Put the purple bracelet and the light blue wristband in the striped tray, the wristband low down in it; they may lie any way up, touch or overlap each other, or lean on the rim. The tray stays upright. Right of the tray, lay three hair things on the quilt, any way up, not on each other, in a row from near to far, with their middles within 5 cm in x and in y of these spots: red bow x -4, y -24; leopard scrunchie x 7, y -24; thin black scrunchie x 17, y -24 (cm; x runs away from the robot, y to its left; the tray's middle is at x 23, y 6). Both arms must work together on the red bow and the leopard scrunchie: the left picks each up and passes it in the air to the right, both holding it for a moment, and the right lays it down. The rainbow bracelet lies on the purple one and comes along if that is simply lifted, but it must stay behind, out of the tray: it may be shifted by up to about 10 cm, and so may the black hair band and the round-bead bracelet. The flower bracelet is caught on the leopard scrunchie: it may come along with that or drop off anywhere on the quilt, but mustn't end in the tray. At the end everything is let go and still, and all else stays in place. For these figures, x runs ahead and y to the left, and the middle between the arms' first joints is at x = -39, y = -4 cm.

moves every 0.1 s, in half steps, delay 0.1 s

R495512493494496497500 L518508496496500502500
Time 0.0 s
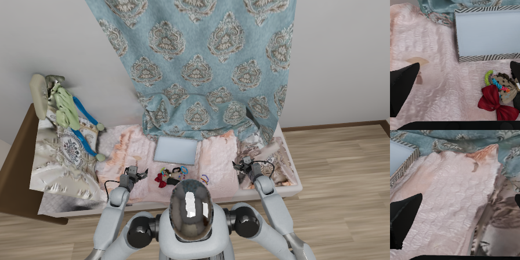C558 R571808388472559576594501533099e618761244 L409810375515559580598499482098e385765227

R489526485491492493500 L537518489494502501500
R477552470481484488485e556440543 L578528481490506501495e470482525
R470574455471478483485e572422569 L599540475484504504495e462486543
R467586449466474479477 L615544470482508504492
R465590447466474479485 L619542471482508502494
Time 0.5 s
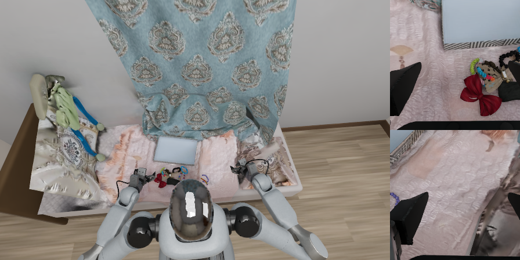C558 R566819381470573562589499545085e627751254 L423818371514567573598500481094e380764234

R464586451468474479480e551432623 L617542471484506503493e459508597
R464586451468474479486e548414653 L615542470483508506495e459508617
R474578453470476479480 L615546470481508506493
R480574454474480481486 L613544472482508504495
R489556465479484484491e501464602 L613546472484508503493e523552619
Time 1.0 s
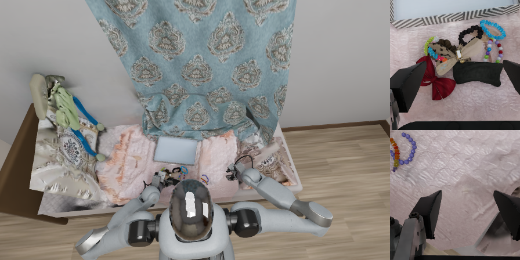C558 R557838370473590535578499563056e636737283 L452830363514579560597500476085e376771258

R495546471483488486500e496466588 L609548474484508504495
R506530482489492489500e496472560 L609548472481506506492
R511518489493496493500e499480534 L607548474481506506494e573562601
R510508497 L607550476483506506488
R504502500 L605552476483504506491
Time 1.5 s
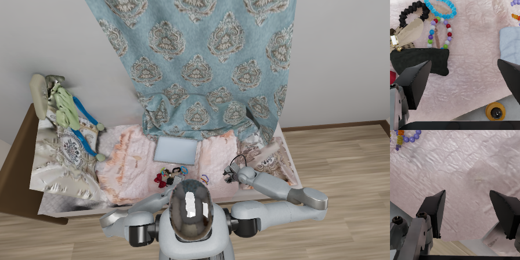C558 R555845366476594525573500568051e636732297 L480841355514588546596500471074e390786284

L599550473482504504494e588542564
L586546478484504504500e576526565
L557532489489504505500
L537524491494502503500
L512512497e509494529
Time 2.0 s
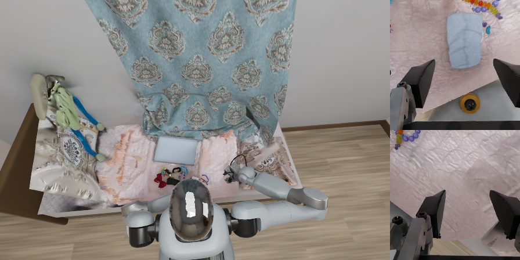C558 R556845366477594525573501568051e636732297 L502851350513593533595499468067e409796297

Re499492506 L504506498e498490524
Re499492506 L496500504
hold
hold
hold
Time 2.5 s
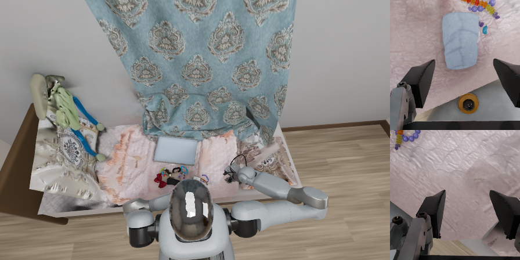C558 R556845366476594525573501568051e636731297 L503852349512594533595499468067e410795300

hold
hold
hold
L499530508
L501560514
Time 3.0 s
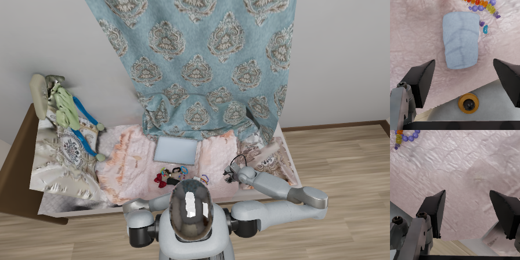C558 R556845366477594525573501568051e636731297 L503853350513594533595499468067e410795301

L497574516e493484530
L499562514e494480544
L498548522
L499528512500502502463
L502510504500502502463e501494512
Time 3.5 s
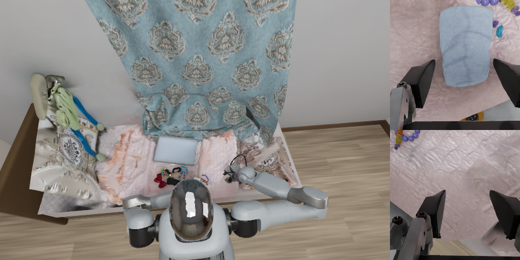C558 R556845366477594525573501568051e636731297 L503867353512594533595499468062e409792305

L504500502500500500473
L504498502500500500486
L502500502500500500487
L502498502500500500487
L502478502
L502456500
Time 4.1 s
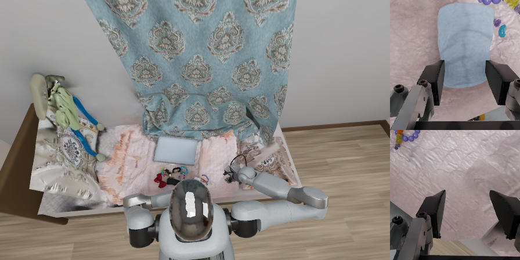C558 R556845366477594525573501568051e636731297 L503867353511594532595500468044e409791307

L506416503e490474539
L506390501e489464553
L505424507
L506472501
hold
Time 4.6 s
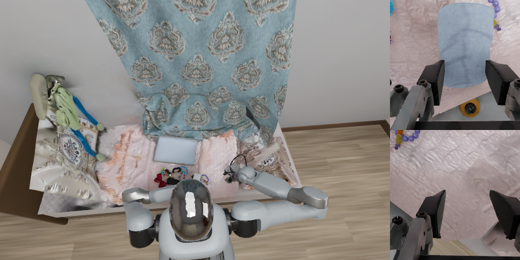C558 R556845366477594525573501568051e636731297 L503850354511594533595500468044e407787314

hold
L487500513500506500490
L473498530500510500490
L448498563500516500490e436430538
L432498586500524500490e424406545
L412498604504526502490
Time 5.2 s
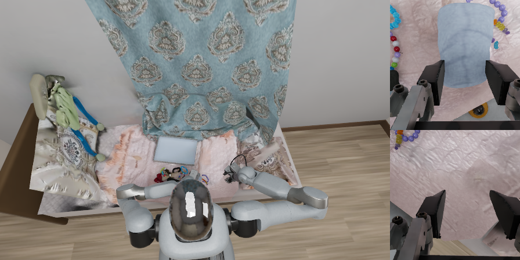C558 R556845366477594525573501568051e636731297 L500850358516594530592497460044e401781317

L417500599502524502490
L417500597500524502490e450352564
L412498604502526504490e466354559
Re499490508 L406500608504524504490
Re499490510 L408500602502524504490
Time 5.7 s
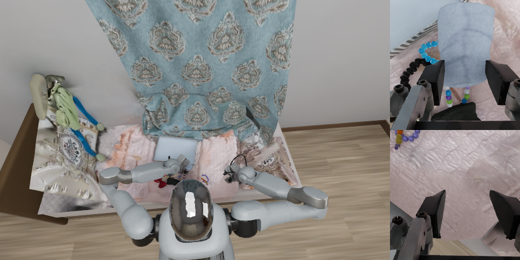C558 R556845366476594525574501568051e636731298 L479849385524593526577498436044e387747331

R486504497 L409502598500524504490e500424526
R470506495 L410498606502522504490
R436512492 L412500604502524502490
R417516490 L412500604502524502490
R405518487 L417512593502518502490e539472538
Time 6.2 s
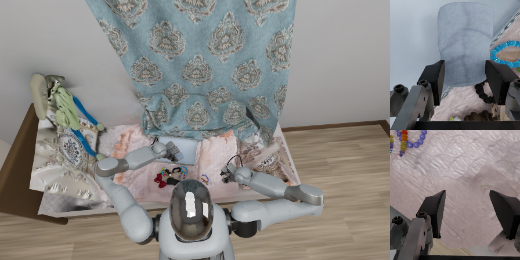C558 R549847366477594525574500567051e634735303 L460849408530594519558498419044e388732337

R409518486 L430522580502516502490e545490536
R409518490 L452552546500508504490
R409518490 L472572523
R419518490 L492566499
R426516491e452530564 L494544499
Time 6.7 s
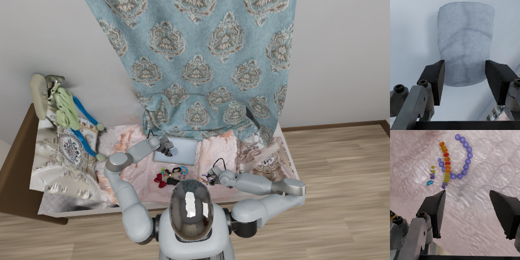C558 R528851363476594525574501567051e626749315 L450858421531594517550499414044e396733343

R449514491e463510557 L495518506502500500525
R470508499 L498508502500500500525
R492504501 L500500502500500500520
Re494490518 L500500500500500500506
R504500502e496480524 L500484500
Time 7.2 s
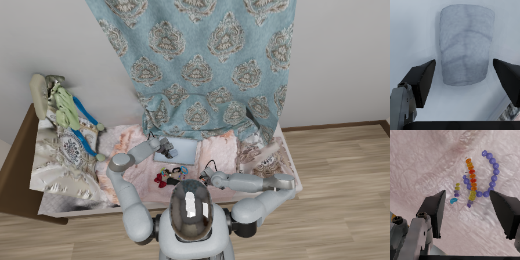C558 R516854362476594524574502567051e618754324 L449864421530594517550499414067e398736343

R504500502 L500466500
R504500502 L498432498
Re493472530 L501410492
Re493466535 L493432463502510504505
R506500503 L484468430501520510505
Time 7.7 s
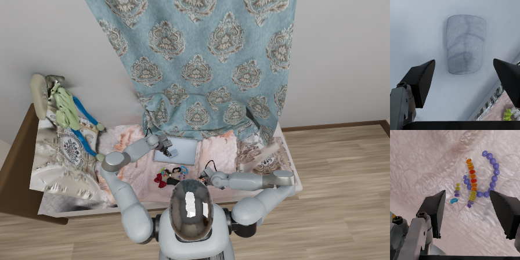C558 R516854362476594524574501568051e617751327 L447850421529594517550501413068e392728341

L471502397501526514510
Re491472527 L470508393503528514508
Re489466535 L470514387501528514511
L472514387501528514507
L470512389501528514516
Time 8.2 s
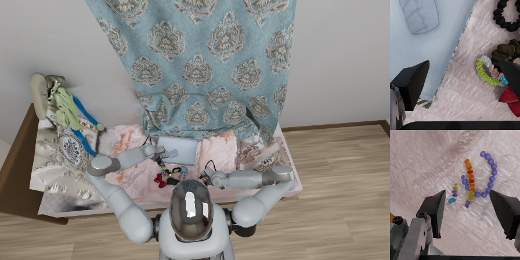C558 R516854362476594525573501568051e616746332 L439850400520597515531508405079e382720333

L470514387501528516513
Re487472529 L473512399503526514509
Re487468533 L476510407501522512500
L484506434499514508500
L494502459500510504500
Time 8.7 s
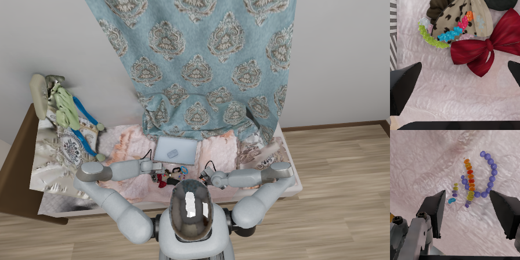C558 R516854362476594525573501568051e615742335 L429853374509599513506513401095e375715323

L497500484
Re493486515 L499500492
Re493488515
hold
hold
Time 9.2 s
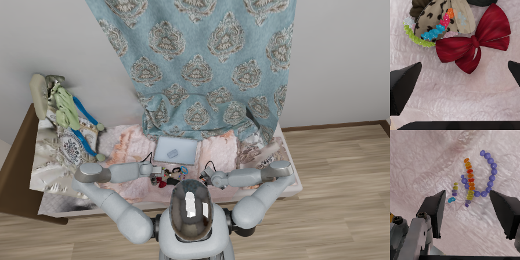C558 R516854362477594525573500568051e614741337 L429854370509599513503513401095e374714322

hold
hold
hold
hold
hold
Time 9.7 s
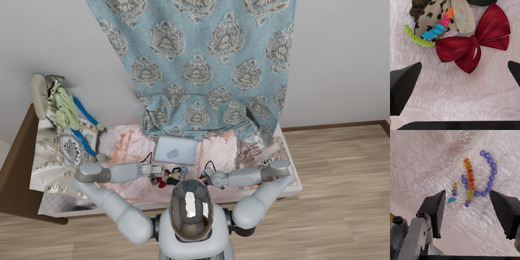C558 R516854362477594525573501568051e614740337 L429853370509599513503513401095e374714322

R489528507500502500492
R478554516500502500492
R480566518500502498494
R490552517
R495540512
R497532508
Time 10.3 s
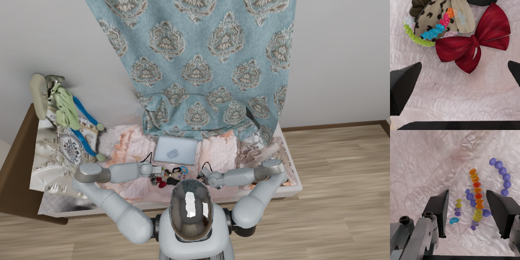C558 R512864365477594525574500567044e608746341 L429853370509599513503513401095e374714322

R497528506e481504514
R500518504500500500476e487498511
R504506504500500498476
R504502502500500498483
R502502498500498500489
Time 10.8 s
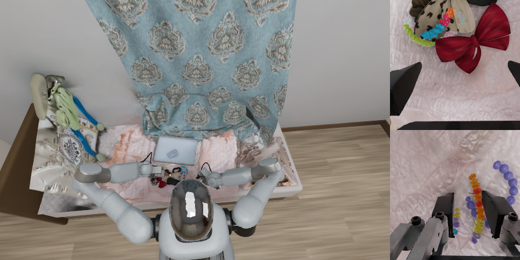C558 R511869367477594525575500567031e604748343 L429853370509599513503513401095e374714322

R502502498500500500490
R504502500500500498490
R502482498
R500462496
R487442487
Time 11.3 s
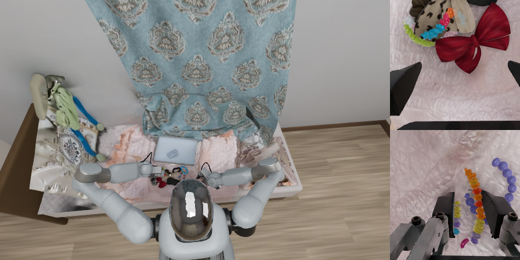C558 R512867366478594525574500567030e605747343 L429853370509599513503513401095e374714322

R476436474
R478460478
R487484491
R498496502
R498496502
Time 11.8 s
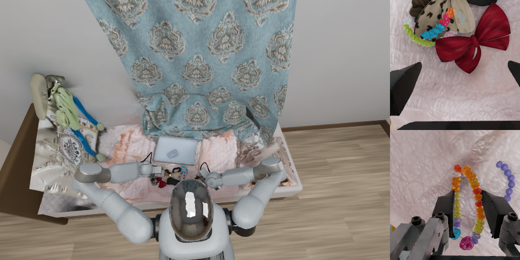C558 R509858363478594525574500567030e606744343 L429853370509599513503513401095e374714322

R498496502
R498496502
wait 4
R495510493
R491522487
R490538479
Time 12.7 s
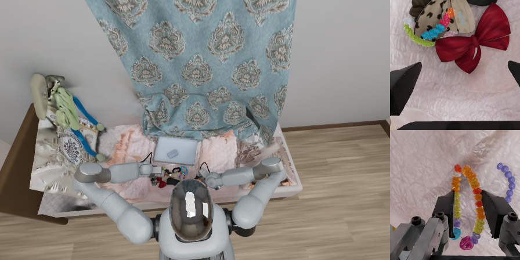C558 R508859363477594525574500567030e606745343 L429853370509599513503513401095e374714322

R492548477
R496544484
R501538494
R502522500500500500514
R502510498500500500513
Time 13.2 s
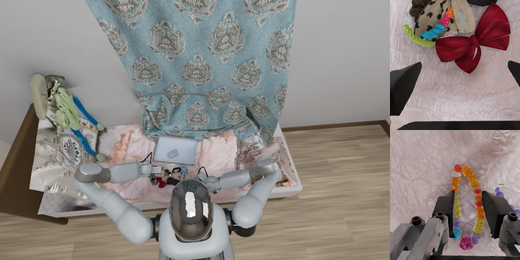C558 R506867359477594525574500567030e602750344 L429853370509599513503513401095e374714322

R502504498500500500510
R502504498
R502504498
R502504498
hold
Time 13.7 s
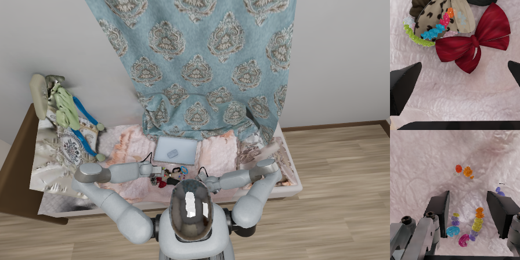C558 R506868359477594525574500567041e602751344 L429853370509599513503513401095e374714322

R500490498
R500478500
R506464503500492500500
R511456507500482502500
R525466510502468502509
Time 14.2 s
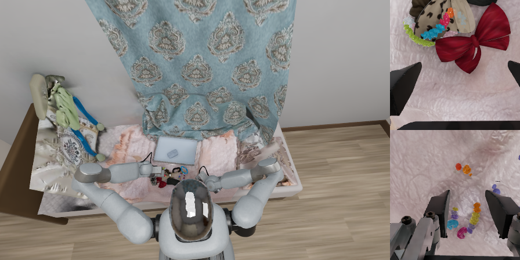C558 R507864359476594524571500570041e604747343 L429853370509599513503513401095e374714322

R535478511502458502509
R545486510502454500506e524424504
R549486517502454500500e517422508
R549486517502454498500
R548486519502454498500
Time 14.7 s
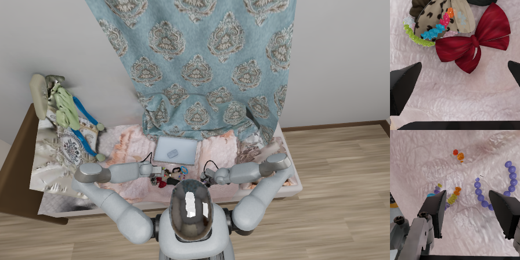C558 R516858360466593513538501593049e611731343 L429853370509599513503513401095e374714322

R543486518502460500500
R540490520502466500500
R529494513502476500500
R519496512502486500500
R510496505500494500500
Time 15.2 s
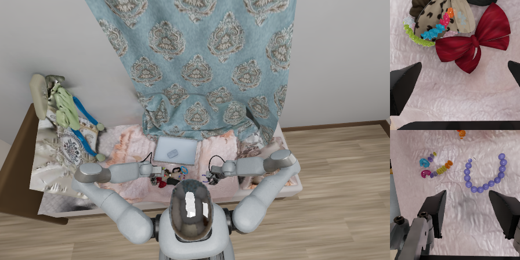C558 R524856363463593503508500600049e613721343 L429853370509599513503513401095e374714322

R505498507
R502498504
hold
hold
R486526505500500500475
R471552505500500500475
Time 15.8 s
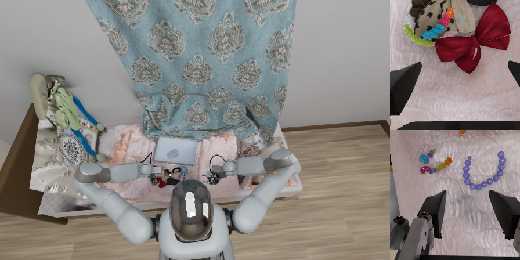C558 R525856364463593502506500600046e612721344 L429853370509599513503513401095e374714322

R466562501500502500482
R476550502500502500495
R482542502
R490524503
R494510501e500516498
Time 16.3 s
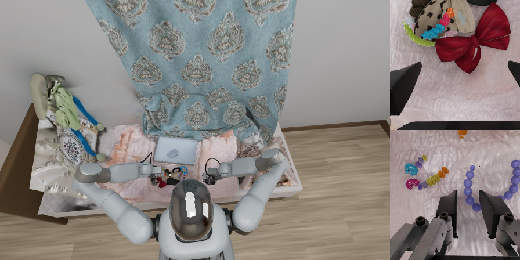C558 R519868364463593502506500600026e605729349 L429853370509599513503513401095e374714322

R496504502500500500475e505510494
R500502500500500500475
R500502498500500500485
R500502498500500500492
R498500498500500500492
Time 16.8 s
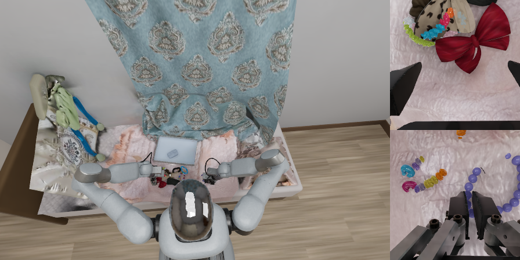C558 R518869364463593502506500600010e605731349 L429853370509599513503513401095e374714322

R500500498500500500492
R500480498
R500458498
R496418504
R494392501
R492424503
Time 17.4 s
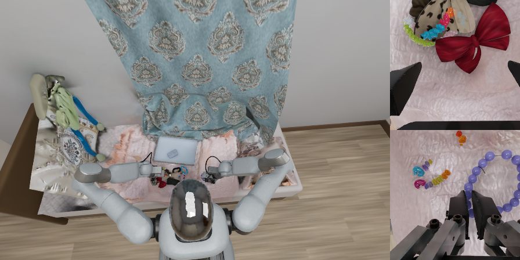C558 R519859364464593502506500600010e608726347 L429853370509599513503513401095e374714322

R492470499
R498496498
hold
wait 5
R487500515500504500504 L489528505502512500494
R473500528500510500500 L477554510506524499494
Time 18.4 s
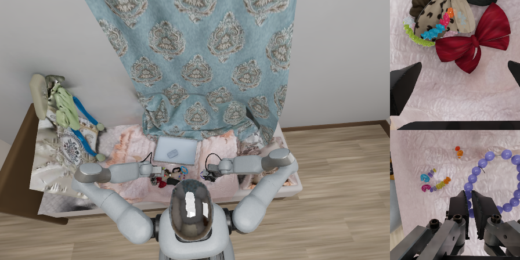C558 R518852364463593502507500600010e610722346 L429854371509599514501513401094e374714322

R448498561502516500500 L471562509504520500488
R432500582500522500500 L477552510502512502491
R421498597502524500500 L493540511502506502494
R423500597502526500500 L497534508
R421500597502526500500e422514545 L502520504
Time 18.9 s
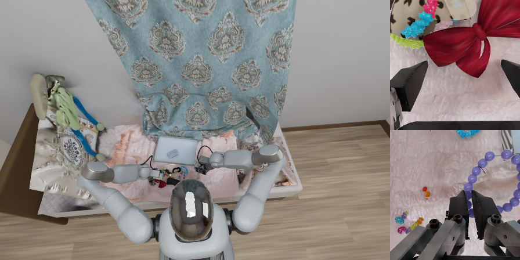C558 R503852380464593508524501597010e599726353 L425866372511598515488516402082e376719326

R421500597502524500500e414510544 L499508506e498512498
R424498601504524498500 L499504506500500498494
R426498602504526500500 L498502502500500500494
R434512584502522500500 L498500502500500500488
R449526572502520500500e418514522 L500500502500500500488
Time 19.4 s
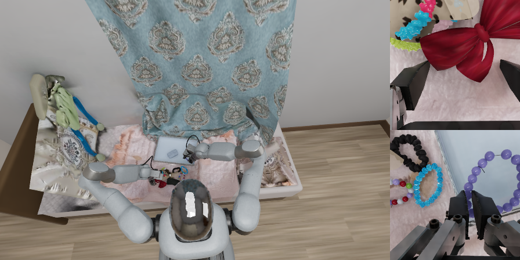C558 R483852403466593516544500590010e579732362 L425868373511598515488516402077e377722326

R476554542500512500500e432516514 L502500502500500500488
R500574522 L502502504502500500488
R511568509 L500502504502500500488
R506548501 L500502504502500500488
R501520506502500500515 L500502504500500500494
